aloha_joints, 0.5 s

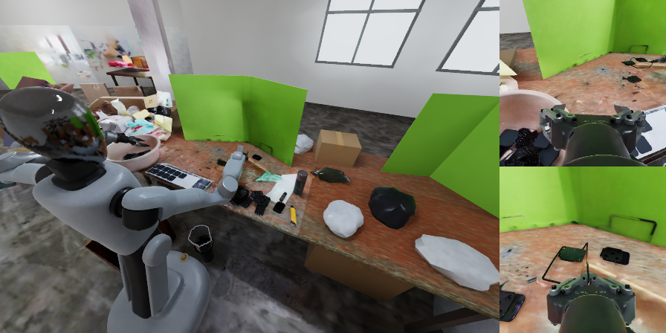R joints 2 67 -28 42 63 -27 3, 855 -212 64, 79 15 -59, 16 -99 -4, 4. L joints 102 -9 -75 -100 -72 34 24, 534 430 247, 74 -35 -57, -41 -91 3, 101. Camera -187 -651 904, 72 27 -63, 36 -93 1
[1.783, -0.154, -1.302, -1.747, -1.255, 0.588, 0.418, 1.00, 0.040, 1.170, -0.494, 0.735, 1.093, -0.474, 0.060, 0.04]

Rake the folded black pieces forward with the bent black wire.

[1.783, -0.154, -1.302, -1.747, -1.255, 0.588, 0.418, 1.00, -0.136, 0.873, -0.488, 1.238, 1.219, -0.502, 0.184, 0.00]
